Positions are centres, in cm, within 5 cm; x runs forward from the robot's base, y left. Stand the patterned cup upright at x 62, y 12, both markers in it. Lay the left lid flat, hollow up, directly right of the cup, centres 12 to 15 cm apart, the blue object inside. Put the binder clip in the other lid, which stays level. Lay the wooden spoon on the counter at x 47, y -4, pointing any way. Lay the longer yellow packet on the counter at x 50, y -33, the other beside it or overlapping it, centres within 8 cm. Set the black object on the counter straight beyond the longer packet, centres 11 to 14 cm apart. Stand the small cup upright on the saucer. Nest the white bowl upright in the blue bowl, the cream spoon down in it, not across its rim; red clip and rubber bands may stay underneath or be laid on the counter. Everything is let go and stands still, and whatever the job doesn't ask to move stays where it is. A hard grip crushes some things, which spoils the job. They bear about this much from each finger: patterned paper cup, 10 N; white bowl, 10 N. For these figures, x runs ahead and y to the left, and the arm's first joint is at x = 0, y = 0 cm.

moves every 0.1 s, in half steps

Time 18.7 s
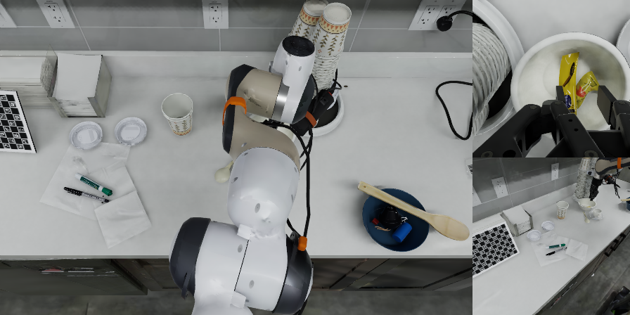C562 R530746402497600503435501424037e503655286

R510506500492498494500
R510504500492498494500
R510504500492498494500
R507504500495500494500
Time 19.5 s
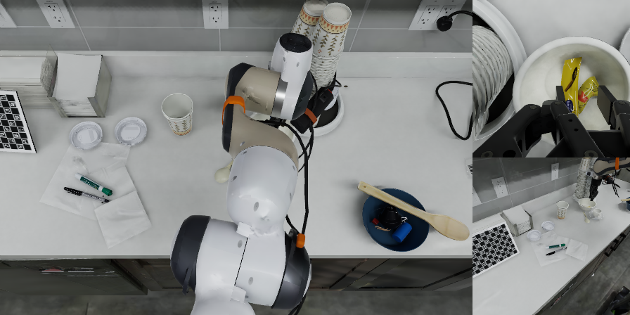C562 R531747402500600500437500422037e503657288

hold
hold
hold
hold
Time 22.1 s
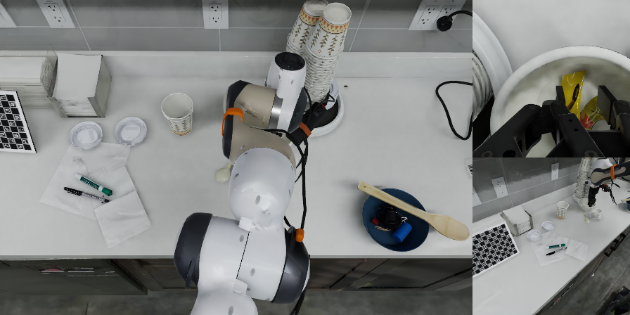C562 R530762400500600497437498422037e503662290

R505528516506496499500
R505528516506496499500
R505526516506496499500
R505522516506496499500
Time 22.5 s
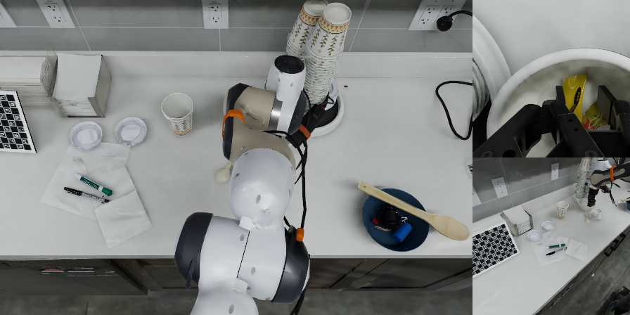C562 R530765400500600498437498422037e503662291

R504516518506496499500
R504514518506496499500
R504512518506496499500
R505512516506496499500
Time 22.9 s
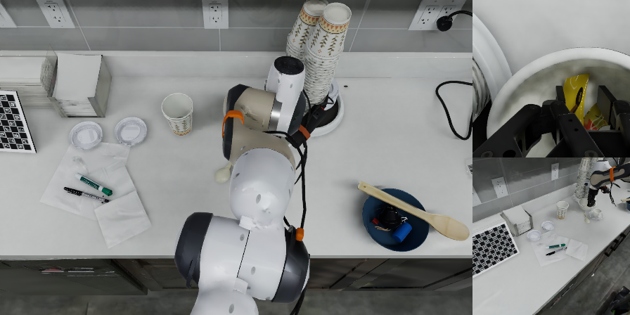C562 R530765401500600499437499422037e503663291

R505512514
R505508511
R502504507
R502500507
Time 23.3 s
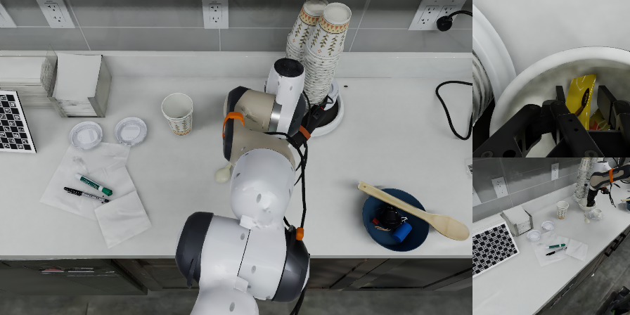C562 R531767402500600500438500421037e503663291

R502498504
R502498504
hold
hold
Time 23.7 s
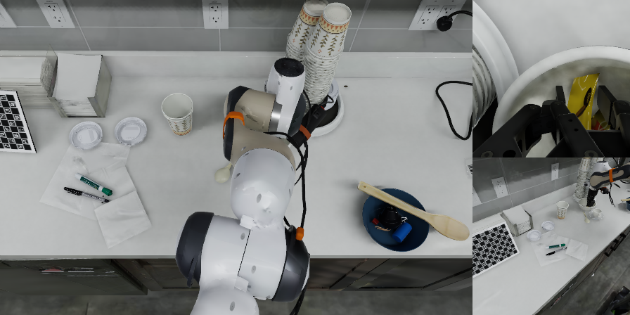C562 R531767403501600501438501421037e504664291

hold
hold
hold
hold
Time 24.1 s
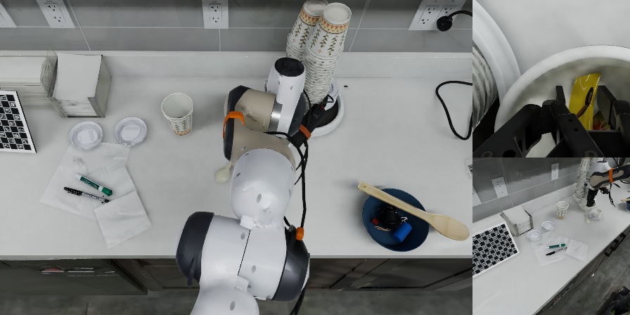C562 R531767403501600501438501421037e504664291

R498500496497500500462
R498500496497500500462
R498500496497500500464
R498500496497500500474
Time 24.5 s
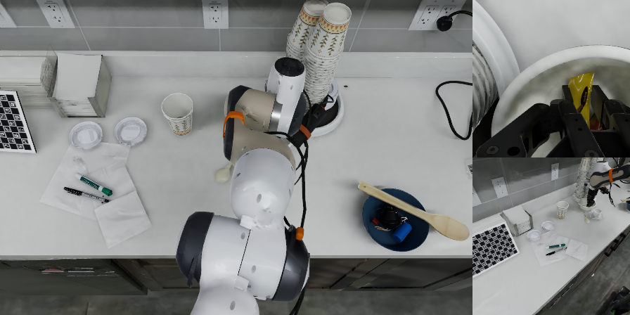C562 R531767403500600500438501421024e504664292

R498500496499500502475
R500500497499500502475
hold
hold
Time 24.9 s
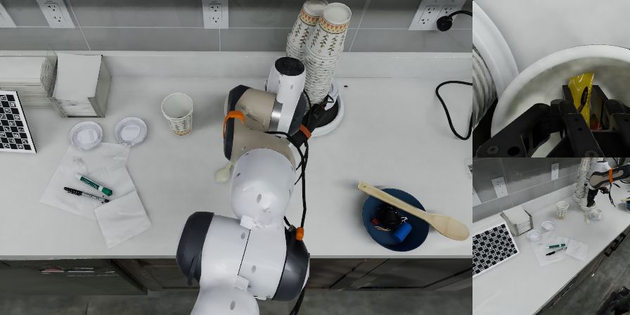C562 R531767403500600500438500421024e504664292

hold
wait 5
R499472502
R499444502
R503410492500502500490
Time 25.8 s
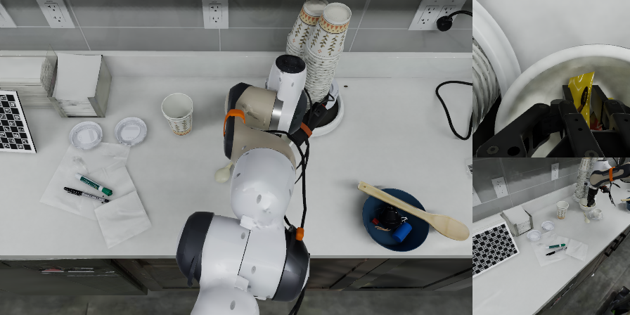C562 R532764403500600499438500421024e504663291

R505384484500504500490
R511388461502508501490
R517404443502514501490
R524436423500518503490
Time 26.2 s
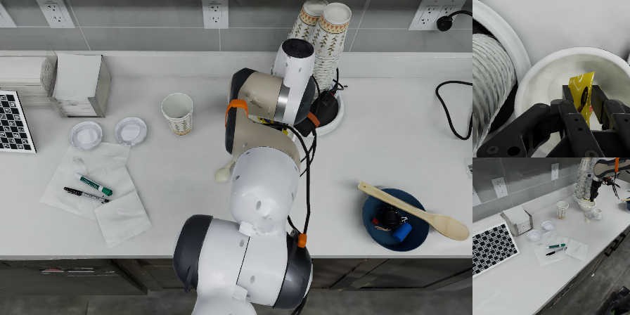C562 R535749401501600501437501423024e503657287

R526462407499522502490
R526480400499524502490
R524488399500526500490
R525490402503526500490
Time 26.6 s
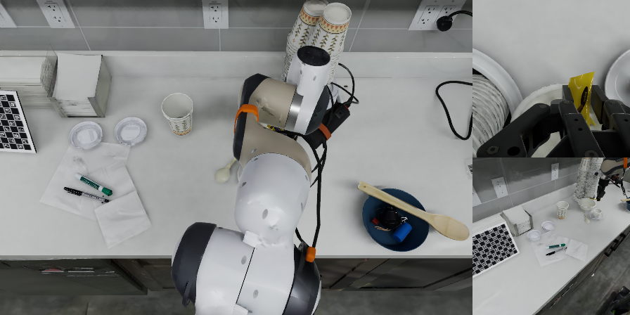C562 R541746389500600498430498428024e504649281

R525492402503526500490
R525492402506526499490
R525492405506528499490
R525492405506528499490
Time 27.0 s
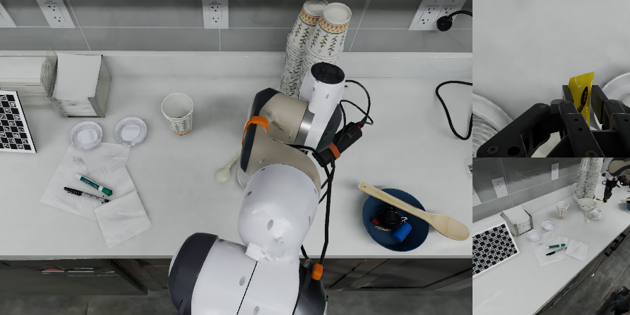C562 R547746378500600497423498436024e504642274

R524494406507528498490
R522502409507530498490
R522512412507532498490
R520520415507540498490
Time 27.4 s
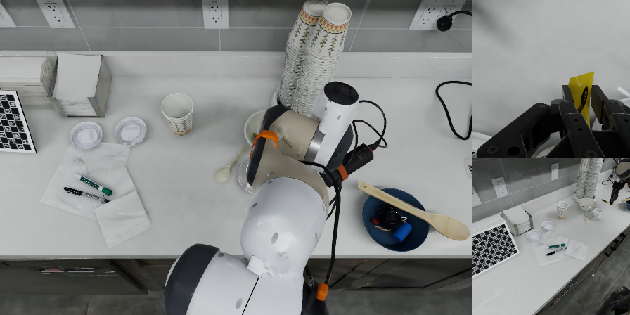C562 R552748366500600497416498446024e504637268

R521524417507548498490
R521526417507552498490
R521526417507552498490
R520526418507550498490
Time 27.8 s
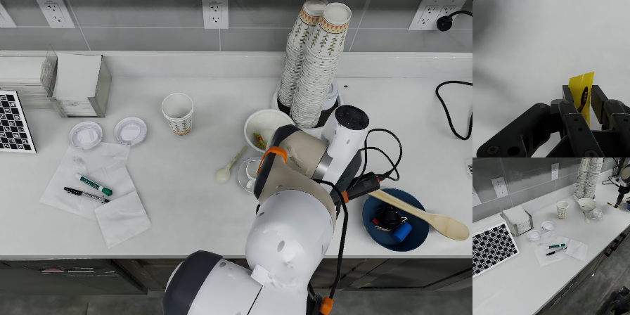C562 R557753355500600496406498466024e504635264

R522526419507548498490
R520526423507548498490
R518524429507546498490
R511516444507538498490
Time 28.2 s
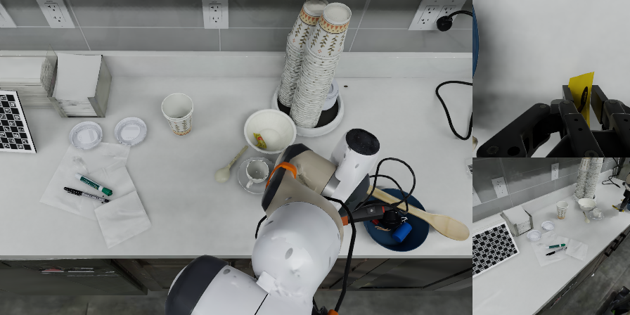C562 R562759345499600496401498485024e505634262

R505518456507528498490
R500518470507520498490
R497520478508514496490
R496516482508512496490
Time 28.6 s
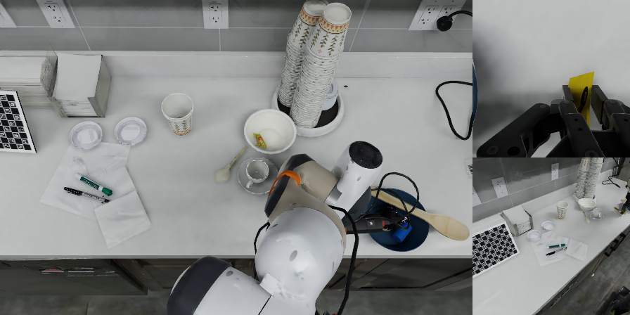C562 R563762341499600496400499492024e505634261

R497514488507510498490
R497514490507508498490
R498512493507508498490
R498514496507508498490
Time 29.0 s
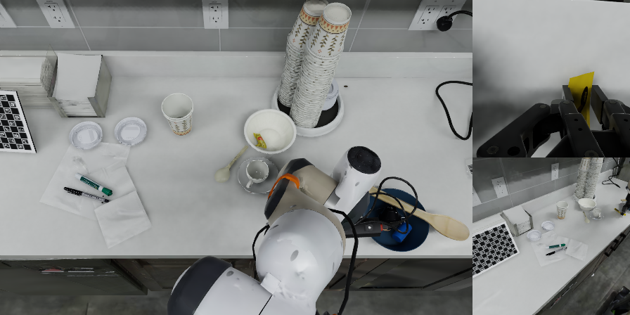C562 R563764340499600497400499494024e505634261

R498516499507508498490
R498516499505506496490
R498516499505506496490
R498512499505506496490
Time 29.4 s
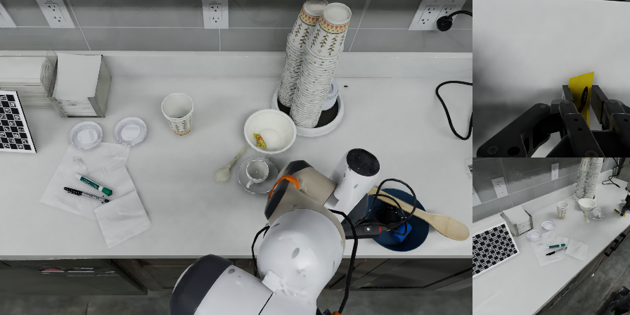C562 R563766340499600497400499494024e506634262

R498506499505506496490
R498504499505506496490
R498502499505506496490
R497500498504506498514
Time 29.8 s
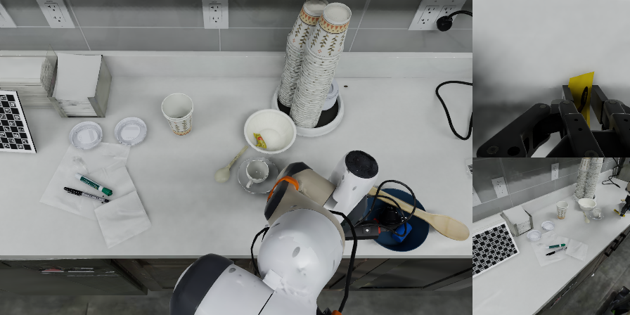C562 R563767340500600498400500495024e506634262

R495498496503504500508
R497496498503502500508
R497492498
R497492498
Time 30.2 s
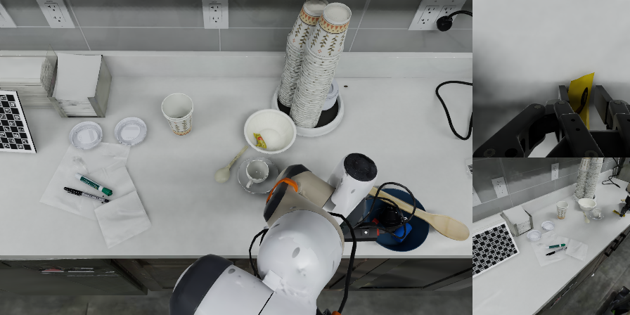C562 R563767340501600500400501497031e506634262

R497494498
hold
hold
hold
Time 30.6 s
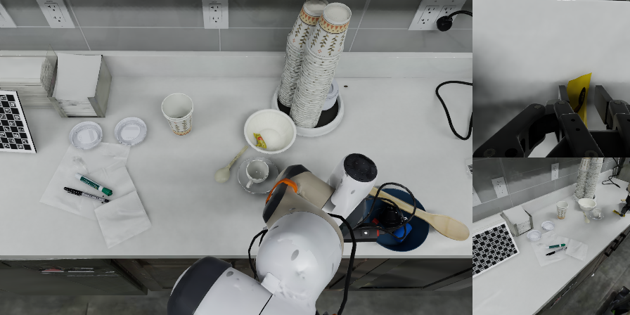C562 R563766339501600500400501497031e505633261

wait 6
R500472503
R499444504
R490414517499498502506
R478392526496496502506
R466400542496496502505
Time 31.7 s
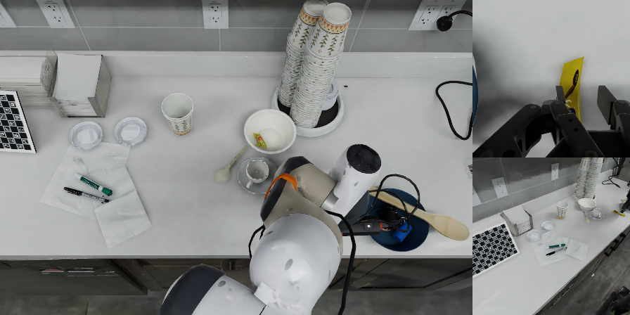C562 R562756343500600502400500496038e503631258

R459418552
R457448558494496501500
R457470562493496500500
R460486565493496500500
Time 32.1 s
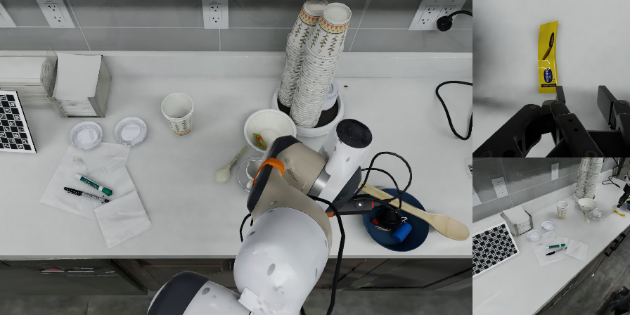C562 R554747352499600503400499493038e500630257

R462494569491496498500
R464502573492496497500
R467506575492496497500
R469506576492496497500
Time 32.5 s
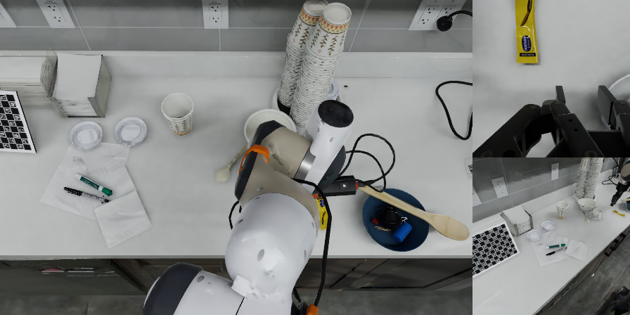C562 R546746362499600503400499491038e499632261

R469506576491496498500
R469506576491496496500
R470506578491496496500
R468508578491496496500
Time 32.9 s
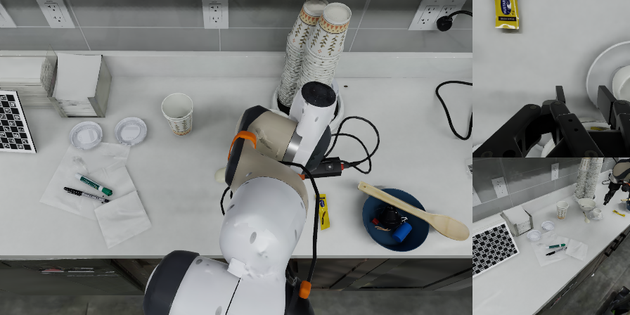C562 R538746373499600503401499489038e499635268

R468508578492496497500
R469508579492496497500
R470508578492496497500
R471508580491496496500
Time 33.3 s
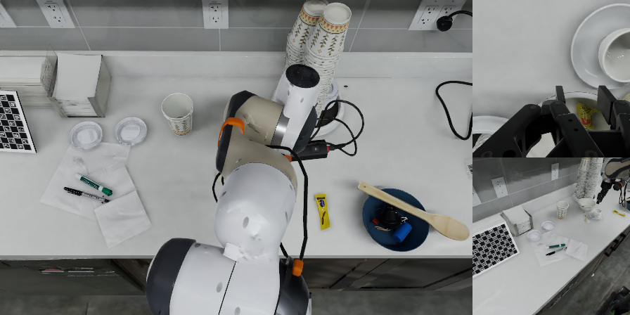C562 R531746384498600503401498486038e498640274

R471508580492496494500
R471510580492496494500
R473510574492498494500
R485510558492498494500
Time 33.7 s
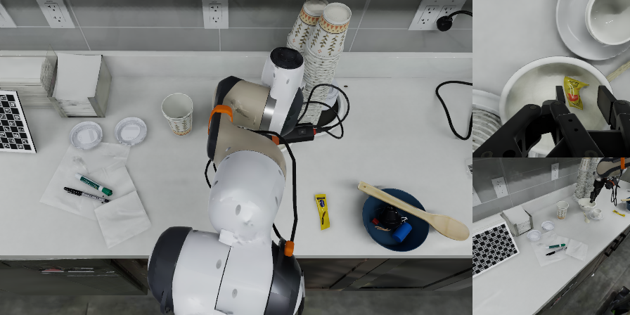C562 R524746395498600503401498484038e497646281

R491510550494500495500
R496508542494500495500
R498508536494500495500
R500508530492500494500
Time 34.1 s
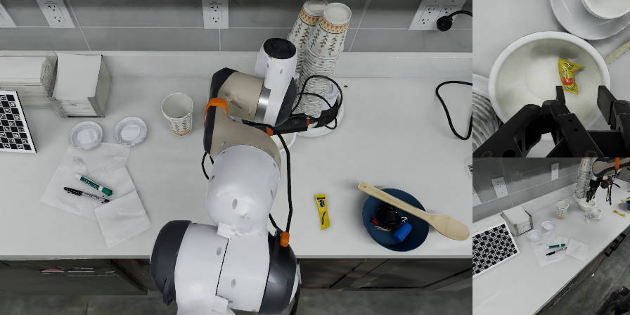C562 R521746401498600503401498483038e497651285

R499508524492500494500
R504508518492500494500
R504508515494500495500
R505508514494500495500
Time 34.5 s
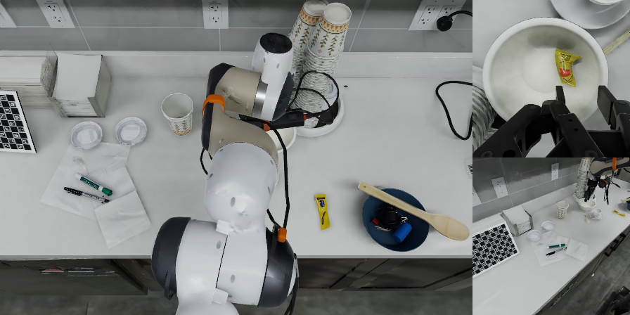C562 R519746404498600502402498482038e496654287

R505508514494500495500
R502508514494500495500
R505508511492500494500
R508508506493502492500
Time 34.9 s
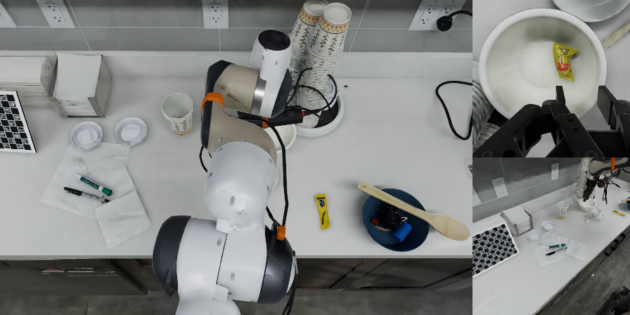C562 R518746406497600502402498482038e496655288

R510508503493502492500
R513508499495502494500
R512508497494500495500
R512508497494500495500
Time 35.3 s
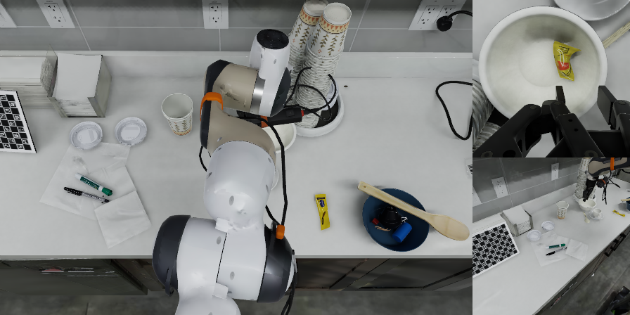C562 R518746406498600502402499482038e496656289

R511508498494502495500
R509506502
R504504501
hold
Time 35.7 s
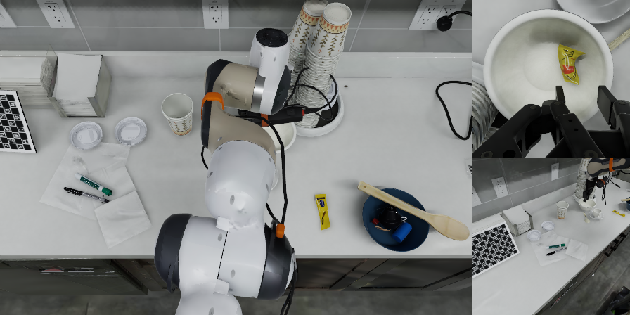C562 R519747406500600499401500483038e496658290

hold
hold
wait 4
R502520497500496500500
R502542497500492500500
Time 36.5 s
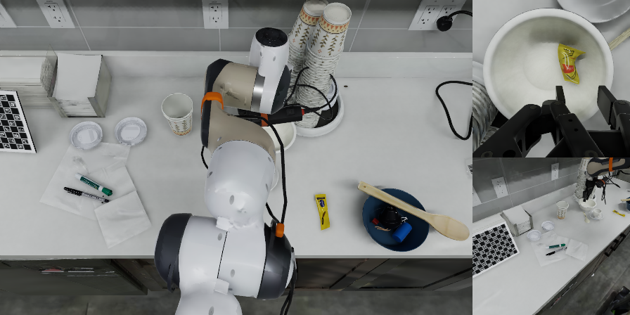C562 R519748406500600499401500483038e496659291

R502564497500490500500
R503576500503486500500
R504564505504488501500
R502556507506490499500
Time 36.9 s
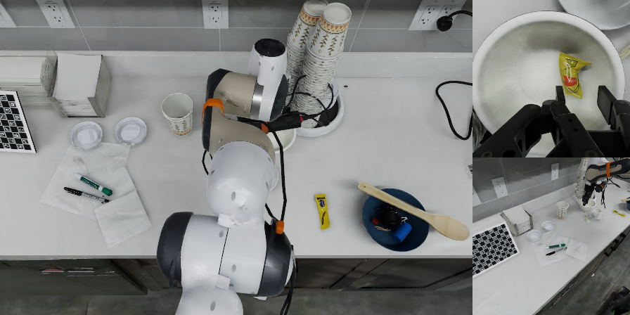C562 R519757405500600497402500480038e496661292

R502544507506492499500
R504538508507494500500
R502534507507494500500
R502530507506494502500
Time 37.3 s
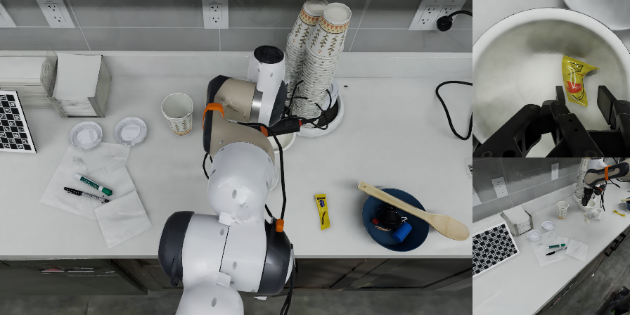C562 R519762405500600497402500479038e497663293

R502526507504494501500
R502524507504494501500
R503524510507494500500
R503522510507494500500
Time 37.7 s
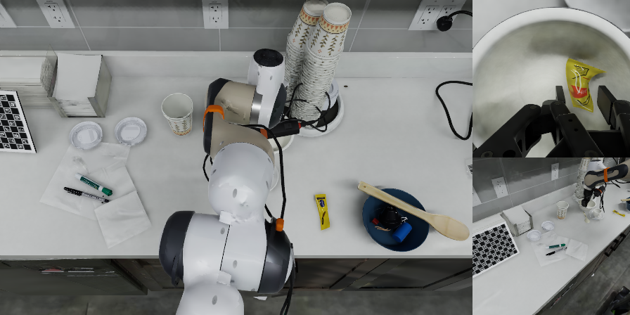C562 R519764405500600497402500479038e497664293

R503522510507496500500
R502518507506496502500
R502512507504496501500
R502510507504496501500
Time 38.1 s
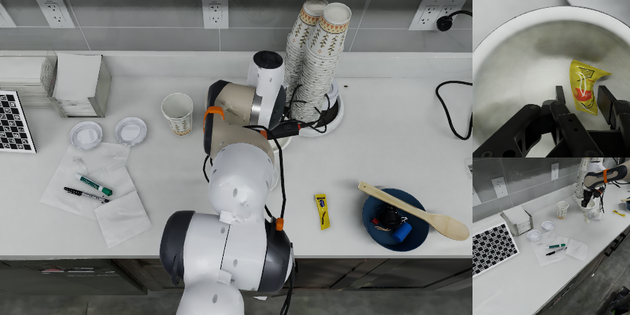C562 R519766405500600497402500479038e497665294

R502508507507496500500
R502508507507496500500
R502508507506496502500
R502506504
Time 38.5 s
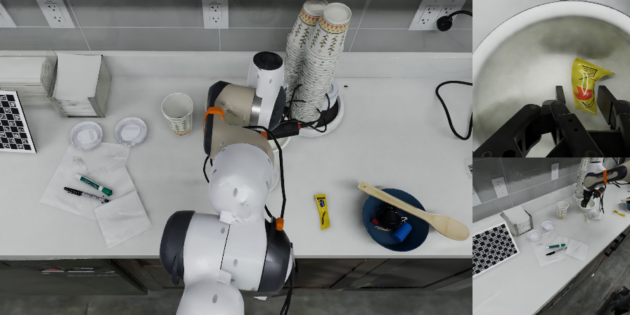C562 R519766406501600499402500478038e497665294

R502506501
R501506498
R500504497
R495504496
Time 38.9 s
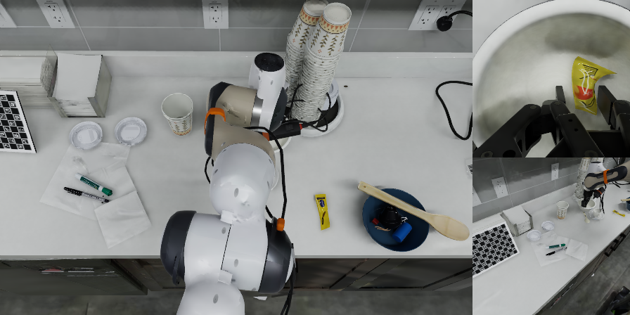C562 R520766406501600500403501477038e497665294

R494504495
R494502495
R494502495
R494502495499500502462
R494502495499500502462
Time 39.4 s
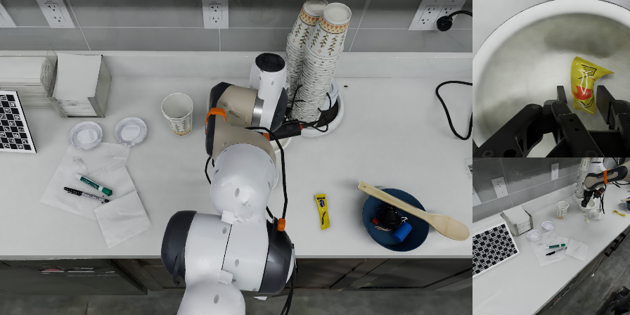C562 R520767406500600500403500477030e497665294

R494502495499500502464
R495500496500500500475
R495500496500500500476
R495500496500500500476
